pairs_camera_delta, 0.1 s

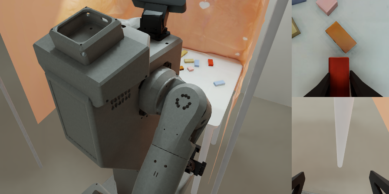R 240 322 1295, 40 0 92, 86 34 -38, 89. L 140 -227 1537, 42 79 44, -43 60 -67, 26. Base. Head 22 52. Camera 912, 0 -74 -67

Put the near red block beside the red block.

R: position x=+0 y=+0 z=+0 grip=-1 | L: position x=-6 y=-5 z=+9 rotation rx=+0.2 ry=-0.2 rz=-0.5 grip=-5
